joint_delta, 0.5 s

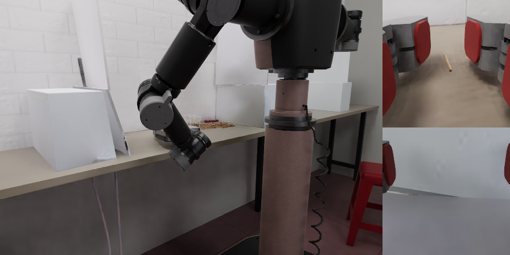R joints 1 117 -74 84 -47 -148 -113, 420 -416 311, 31 1 -95, -95 0 -31, 106. L joints 58 71 26 -62 65 75 -144, 535 169 31, 96 -25 -9, -25 -97 -2, 38. Camera -456 808 258, 76 -62 -19, -64 -77 0

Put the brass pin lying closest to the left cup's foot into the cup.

R496499498506498499495500
